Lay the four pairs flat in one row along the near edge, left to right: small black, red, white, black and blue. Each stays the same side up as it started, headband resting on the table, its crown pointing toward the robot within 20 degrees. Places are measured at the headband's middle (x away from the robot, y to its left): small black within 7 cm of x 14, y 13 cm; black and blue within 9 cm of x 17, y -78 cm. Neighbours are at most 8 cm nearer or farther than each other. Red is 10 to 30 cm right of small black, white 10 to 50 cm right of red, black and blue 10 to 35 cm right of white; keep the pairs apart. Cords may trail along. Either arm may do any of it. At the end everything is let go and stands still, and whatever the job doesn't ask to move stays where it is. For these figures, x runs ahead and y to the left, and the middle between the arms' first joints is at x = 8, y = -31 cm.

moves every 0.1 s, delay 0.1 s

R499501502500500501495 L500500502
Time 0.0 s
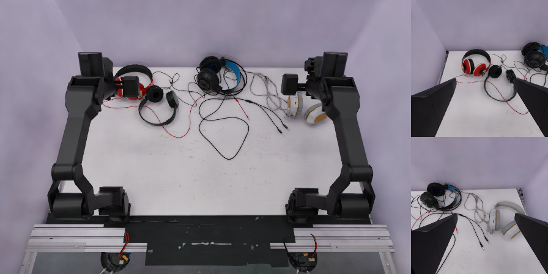C559 R583667403504562578600496498086 L429669404497564577600502502086

R498502504499500501495 L502500504
R494505514496501504487 L503502515497499500486
R490508523495502506490 L504505525495498500486
R484517534492504509480 L506512537493497500484
R478522542490505510490 L509518546492497501492
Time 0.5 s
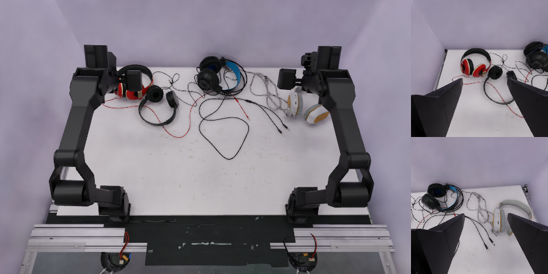C559 R580670410501567575600503496063 L430671411496568573600503504066

R474528545489506511478 L512524549491497501481
R473535544488506510491 L513529549491496501494
R471538541488506509481 L515534547491496502484
R471540538488506508495 L516536544491496503500
R470543533489506507489 L518540540492497503490
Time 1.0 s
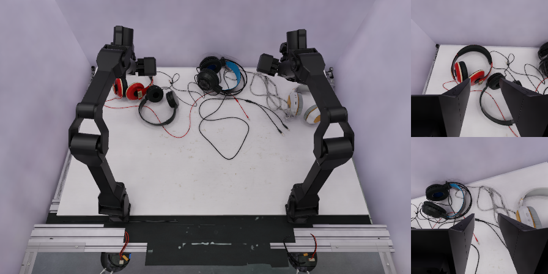C559 R567687431496580560597517484028 L437687435489579561599507509037

R470545530489507507500 L518542537493497503500
R470546525490507506500 L518545532494497503500
R471546522491507505500 L518544528494498503500
R477538516493505503500 L515537520495498503500
R482530511494503503500 L512528515497499502500
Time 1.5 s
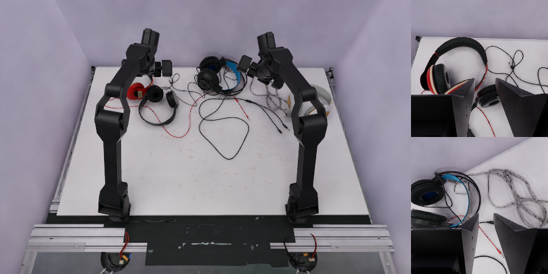C559 R553710444494589546592522469022 L445709450481585550598514512031

R490517506497502502500 L506516508
R495508503 L504507505499500501500
R498502500 L502501502
hold
hold
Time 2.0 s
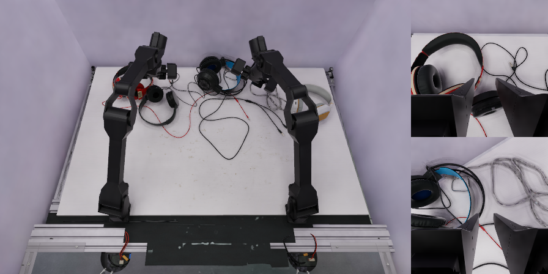C559 R550716446494590543591523465022 L448716453479586547598517513031

hold
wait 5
R500504502499500500500 L499502500
R499508505 L499503501
R499515509 L499506503
R498519511 L498507505
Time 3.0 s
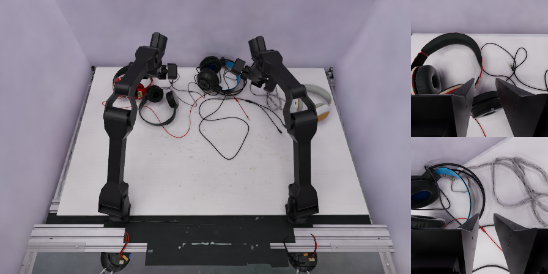C559 R550718447494590542591522465022 L448716454479586547598517513031

R499523514 L497510506
R498525515499501500500 L497512506499500499500
R498525514499501500496 L497513507
R497525513 L497514507498501499500
R498521511500500500492 L496514507
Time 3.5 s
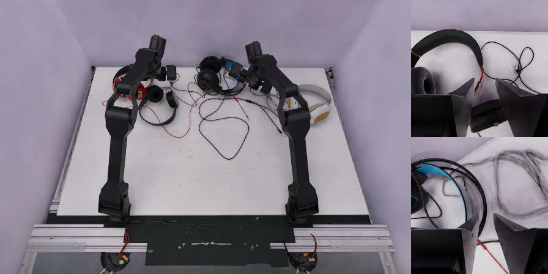C559 R549730453494591541591522464018 L446722457480586546598516513031

R497516509 L496515508498501500500
R498510506 L496515508
R499507504 L497514508
R500505502 L498512507
R499505502 L498511507
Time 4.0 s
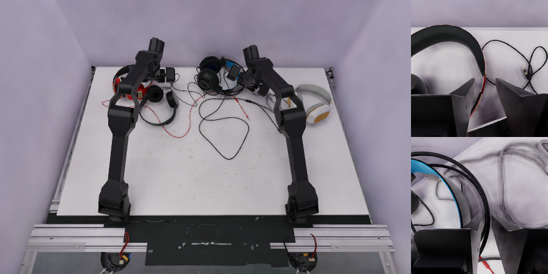C559 R548736457494591542591522464013 L445730460480587544598516512031

R500505502 L498509507
R499504502 L499508505
R501503501 L499506504
R500504501 L499505503
R500503501 L500502502
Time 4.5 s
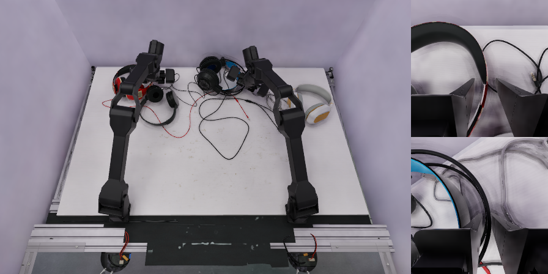C559 R548738457494591542591522464013 L444734463480587544598516512031

R499502501 L500503500
R500502500500500500487 L501503500500500500469
R500501501500500500487 L500501500500500500469
R500501500500500499495 L501502499500500500482
R500501500 L501502499499501500490
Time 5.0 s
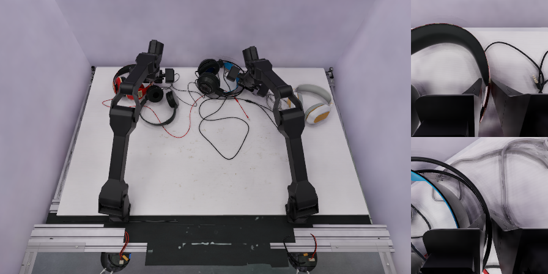C559 R548738458495591542591522465004 L443734464479587545598517512010

L500502500499501500490
L501502499500500500490
R499498500 L500499499
R500494500 L500496500
R501483497 L500486496
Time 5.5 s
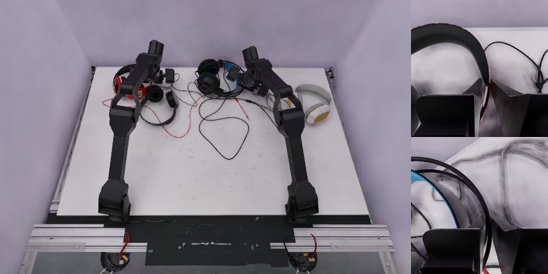C559 R548738458495591542591521465004 L443734463479587545598517512010

R502472494 L500475493
R503466488 L498468487
R504465483 L498466483
R504477486 L497476486
R503486492 L497485491
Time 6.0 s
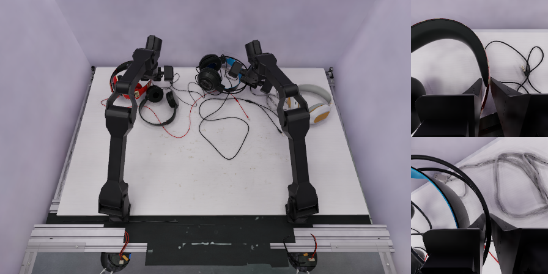C559 R549727452495591541591521464004 L443724458481588544598516511010

R501493497 L499492497
R500496499 L499495499
R500497500 L499495501
R500497501 L499495501
R500496501 L498494502
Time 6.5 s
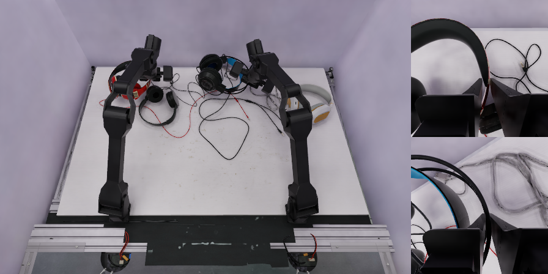C559 R550725451495591541591521464004 L443722456480588544598516511010

R500496502 L499496501
R500498500 L499495501
L500498501
hold
hold
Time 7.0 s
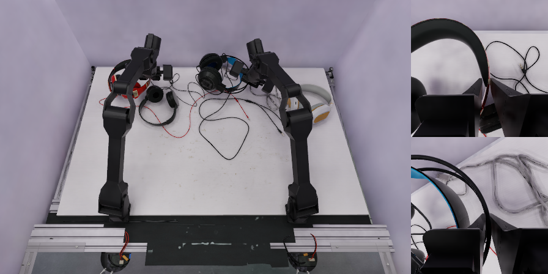C559 R550724451495591541591521465004 L443721456480587545598516512010

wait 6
R500500499 L500496498499501500491
R501500498 L501493496499502500491
R505500490 L503486487500507500491
R510501482 L503480478501511500491
R518501468 L506477461501519499491
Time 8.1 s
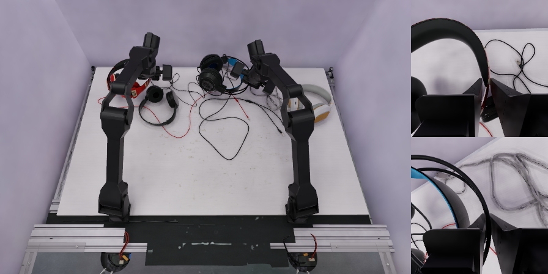C559 R551724448495591541591521464004 L444717452483587545599516506010

R523501458500501501496 L508475448501524499491
R532502444500504501496 L508477434501530500491
R535502435500505500496 L508479426502533500491
R539502427500509500496 L506485421502534500491
R540502424500513500496 L507489421503534500491
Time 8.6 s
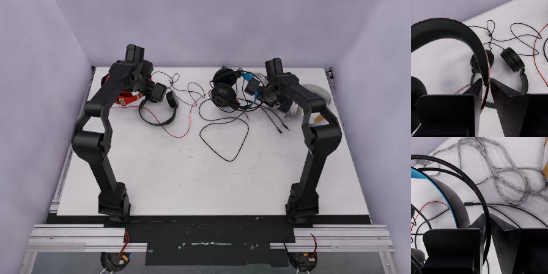C559 R565723422497591542589522460004 L447705423508586550591514461010

R539502425500516500496 L504496424504534501491
R539503426500518500496 L502500426504535501491
R537502430500518500496 L500502431503534504491
R537503434500518500496 L498502435502532507491
R537502439500518500496 L497501440501532510491
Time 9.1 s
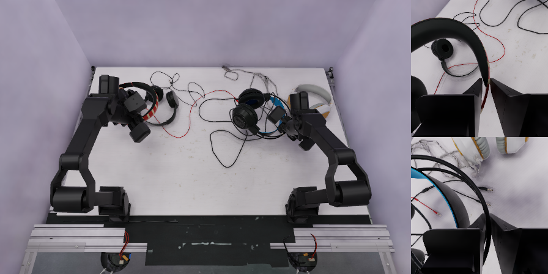C559 R583722385509590543574522437004 L447702386534584543554519418010

R536502442500518500496 L496502444499532512491
R534502447499518500496 L496501450496534511491
R534502451499518500496 L496501454494536510491
R534502455500518500496 L496500460494538507491
R533502458500518500496 L497501463494539504491
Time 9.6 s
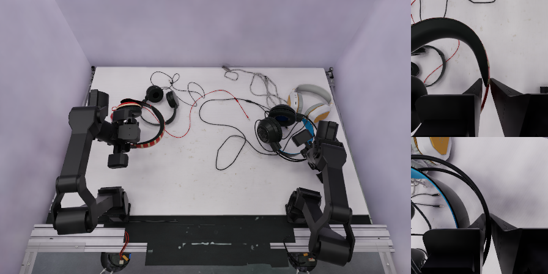C559 R600721358522590538550523417004 L445702359538591517495520402010

R532502464499518500496 L497505470495538500491
R532501468500517500496 L499509474496537497491
R532502473500517500496 L501516480498535495491
R531503477500518500496 L503519483498534494491
R527507483500518500496 L503522489497532494491
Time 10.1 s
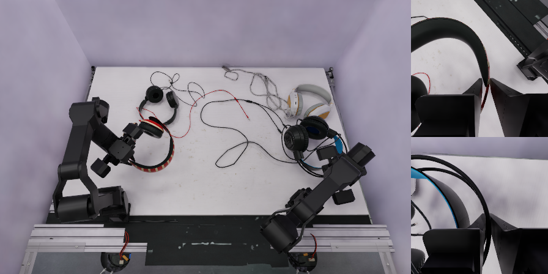C559 R616722341532590529523523405004 L444706345541590486438516423010

R525509486500518500496 L504525494497532494491
R517513491500517501496 L503527501497530496491
R512514493500518500496 L503528505497528498491
R502516497499517501496 L502528506496523500491
R497516499499516500496 L502527506496518501491
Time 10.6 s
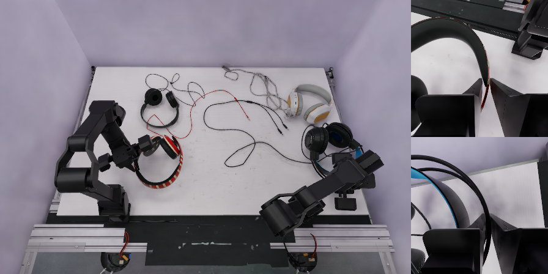C559 R625727336540590518493523403004 L445719345534586462409519463010

R495515500500512500496 L501525504497511501491
R494515499500510500496 L500523502497506501491
R497513500500505500496 L500520500
R498512501 L500517500
R500508499 L500512498
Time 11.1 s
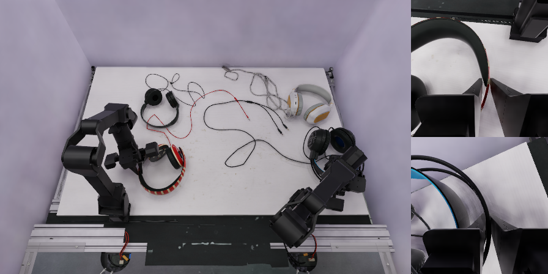C559 R623733336543590510477522405004 L445729346526585453404516476010

R500505500 L500508499
R500503500500501501520 L501504499499500500518
R500501500500501500520 L501502500500500500518
R500500500500500500517 L500501499500500499517
R499501499
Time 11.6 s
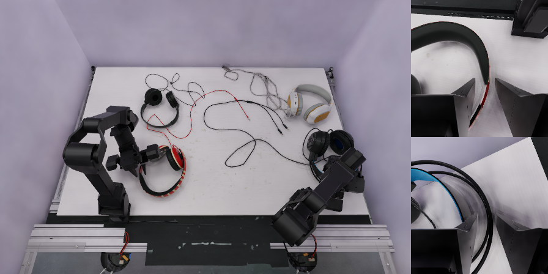C559 R623735337543589511477523406025 L445733346526585453404516476029

R499501498
hold
hold
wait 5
R500498500 L500498501
R500495500 L500495502
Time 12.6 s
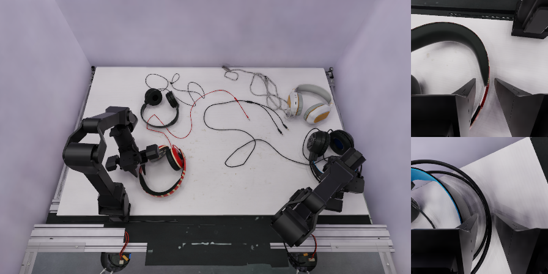C559 R623736336543589511477523405024 L445733346527584453404517476027

R501483501 L498485505
R501473501 L497477507
R501461503 L495469510507499498500
R501456503499498500500 L495465513514497497500
R503452511497492500500 L495465520516491499500
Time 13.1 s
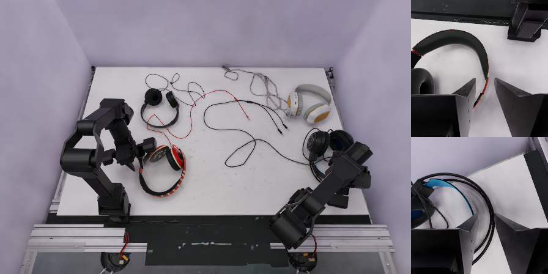C559 R623724337543590511478523405024 L443723349529586458405520476027

R503453518496488501500 L496468525514485502500
R503458531494480501500 L499477530505475509500
R504464540493475501500 L501485533496468514500
R503472548492472501500 L504492535493463516500
R501477550492472501500 L505495536493462516500
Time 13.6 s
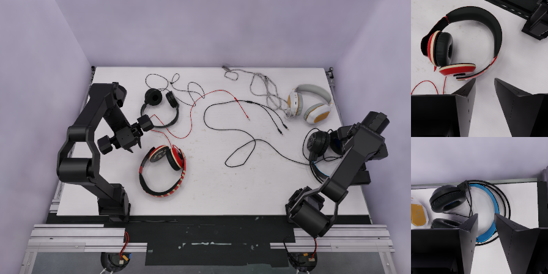C559 R625703350537592515507513401024 L443711363527594478418511444027

R497483552492472501514 L508497537495460515500
R495486553492472500514 L510498537496459515500
R491490554493472500521 L513499536498459514505
R488493554493473500512 L515499536500459513505
R485497553493474500521 L517500535501458512507
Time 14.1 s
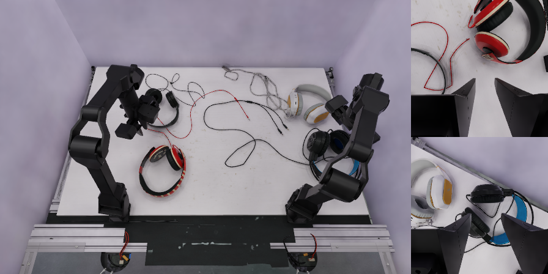C559 R623696377527595518553501415050 L449711381513598484473488404030

R482499553494474500512 L519501535502458511500
R478504551494475500518 L522502534503457510505
R476506550494475499509 L523503533504457509500
R473510546494475499510 L526503532506457507500
R470512545495476500500 L527503531507457506500
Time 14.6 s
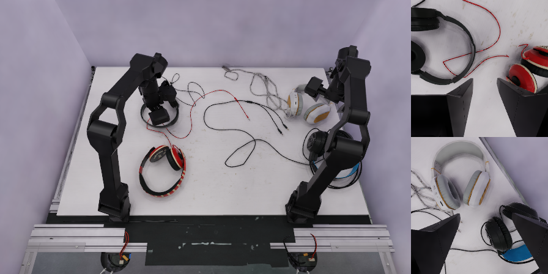C559 R613698402519597517584493447078 L459712398501600494546494411035

R468514541495477500500 L528505528507458504500
R467514538496478499500 L529506526507459502500
R472513528497482499500 L524505520507467501500
R478511521498487499500 L519503515506475501500
R488506512498493500500 L511501509503486500500
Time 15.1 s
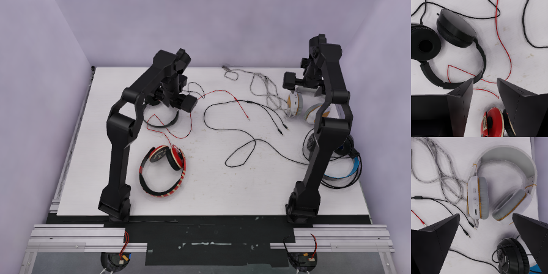C559 R599706420513598515598490482079 L473715410494600504591507458035

R494503506499496500500 L506501505502493500500
R498501502 L501500502
hold
hold
hold
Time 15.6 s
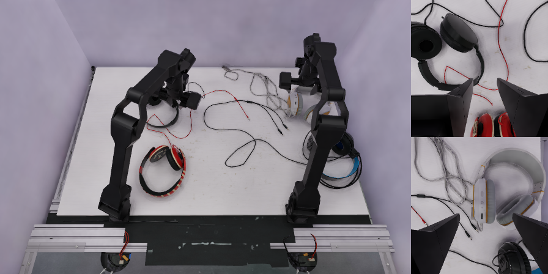C559 R596707422512598514599490487079 L475716412493600506594509467035

hold
R500504501 L500504500
R500507502 L500508501
R501514504 L500517501
R503518505 L499522502500498500500
R502524505 L499528502
R502526505 L499529503
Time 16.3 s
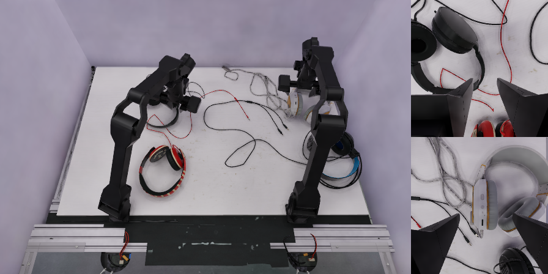C559 R597713423512598515599490486079 L474723412493600506594509468035

R502525505 L498530502
R502523505 L498528502
R502519504 L499523502
R502517503 L500519502
R501510503 L500511501
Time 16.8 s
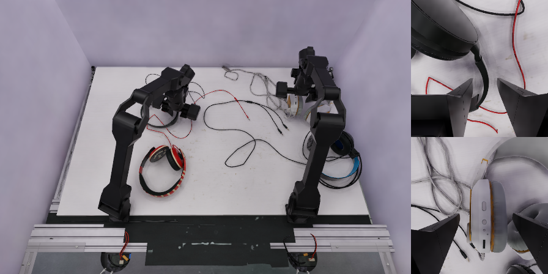C559 R598725425512598514599490487079 L474736413493600506595509469035

R499506502 L499507501
R500502501500500500460 L500503500500499500464
R500501500500500500460 L499501501500499500464
R500500500500500500460 L500500500500500499478
R499500500500500500460 L500500500500500500493
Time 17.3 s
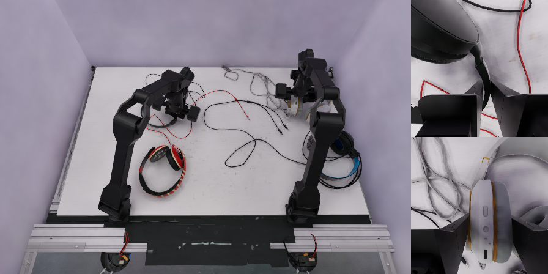C559 R598727426512598514599490487046 L474738413493600506595509470007

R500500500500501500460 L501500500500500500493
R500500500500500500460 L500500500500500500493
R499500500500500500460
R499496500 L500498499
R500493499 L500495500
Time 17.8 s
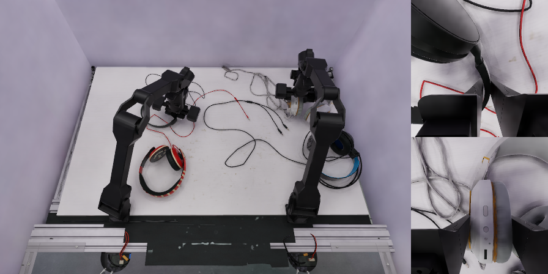C559 R598727426512598514599490486043 L474738413493600506595509470007

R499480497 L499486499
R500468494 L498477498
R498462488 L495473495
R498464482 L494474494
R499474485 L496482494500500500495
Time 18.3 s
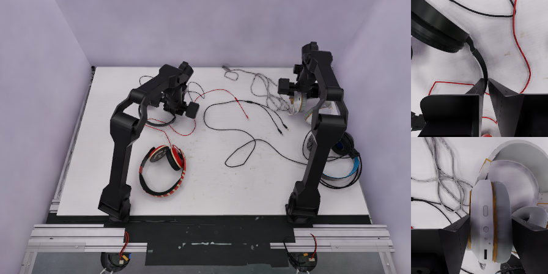C559 R598715422512598514599490486043 L473730412493600505595508470002

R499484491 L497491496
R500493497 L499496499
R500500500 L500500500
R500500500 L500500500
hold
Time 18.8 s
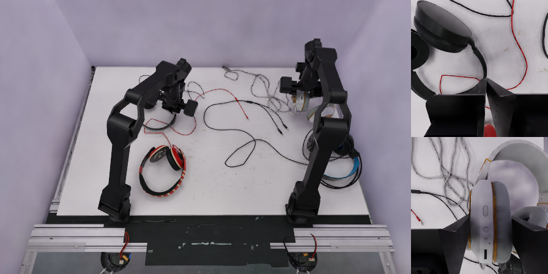C559 R597710419512598514599490486043 L471726411493600505595508470000

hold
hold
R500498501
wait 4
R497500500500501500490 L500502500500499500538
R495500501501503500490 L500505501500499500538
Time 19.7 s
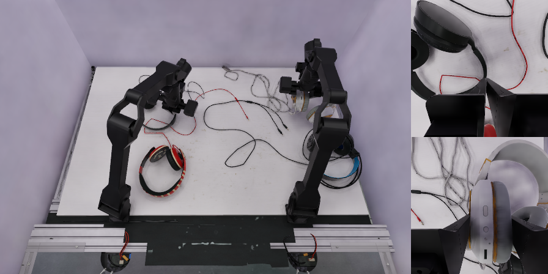C559 R597710419512598514599490486043 L471726411493600505595508470004

R482500501501511500490 L501509503500494500530
R469500501501518500490 L502513506500490500508
R453500500501527500490 L502515507500487500500
R443501498501533501490 L502516508501487500500
R440501494502537502490 L501516506501492500500
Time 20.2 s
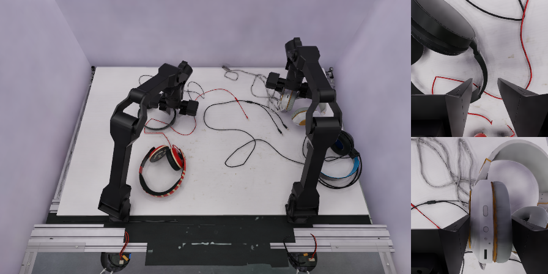C559 R582710420517598512590489458043 L472731413492600504598509483037

R442502490503538502490 L500515503
R452502487503539502490 L500513501
R458502485503539503490 L499511501
R467502481502538505490 L499507501
R472502478502538505490 L500504501
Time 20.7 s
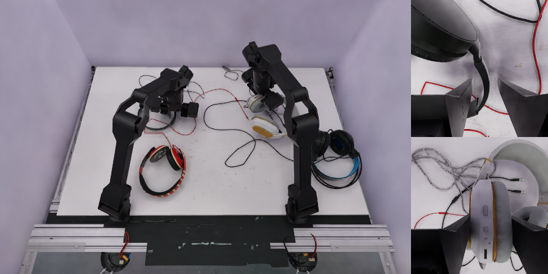C559 R557710415521598505545495411043 L472738414492600505599509488037

R480502472501538505490 L500502500499500500463
R486501469501538505490 L500501500500500500463
R494503463500538505490 L501499500500500500477
R499504460499538505490 L501500499500500500493
R505509454496538504490 L500500500500500500493
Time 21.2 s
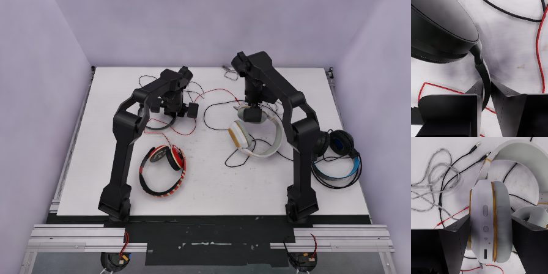C559 R549710400516599496481499402043 L472739414491600504599509489007

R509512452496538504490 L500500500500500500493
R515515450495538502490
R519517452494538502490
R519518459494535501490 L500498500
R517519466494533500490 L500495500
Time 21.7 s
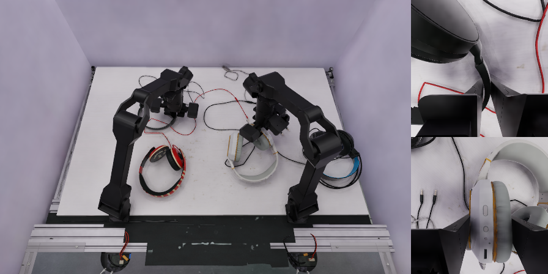C559 R556716377505598483425493435043 L472739414491600504599509488007

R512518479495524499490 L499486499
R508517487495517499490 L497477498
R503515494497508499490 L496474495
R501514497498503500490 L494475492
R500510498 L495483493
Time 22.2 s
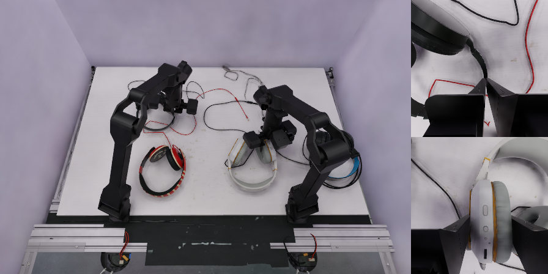C559 R561724369500597477408492463043 L471730413492600504599509488000

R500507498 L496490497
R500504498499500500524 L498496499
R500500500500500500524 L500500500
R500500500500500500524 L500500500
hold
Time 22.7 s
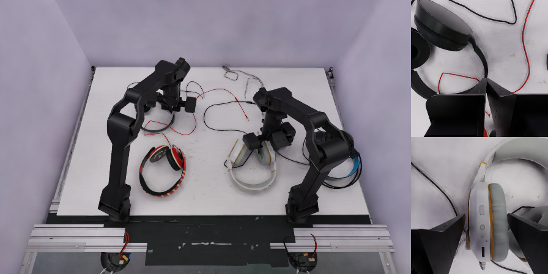C559 R561726369500597477408491463066 L470726412492600505599509489000

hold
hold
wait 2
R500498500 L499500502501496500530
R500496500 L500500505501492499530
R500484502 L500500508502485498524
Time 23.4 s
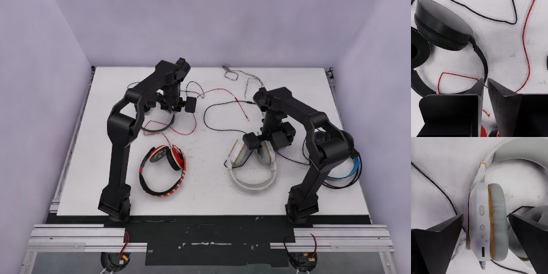C559 R561725369500597477408491463068 L470726412491600505599509491017

R500474503 L501501512504481497500
R499465505504500502504 L501506513504479497500
R499461505508500503500 L501509514504479497500
R499464505510500504516 L501513511503483498500
R499468504509500504514 L500514510502488499500
